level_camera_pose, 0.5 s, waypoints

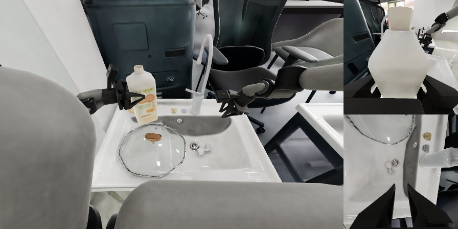R 222 406 397, -40 91 14, -9 -19 98, 28. L -122 311 421, 89 15 42, 43 0 -90, 61. Base. Camera 500, 0 72 69, 100 0 0
R556601349460591514491481598028 L469578355589515542543500410061 B500500500

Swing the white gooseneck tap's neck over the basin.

R558588355468592524495473596018 L469578355589515542543500410020
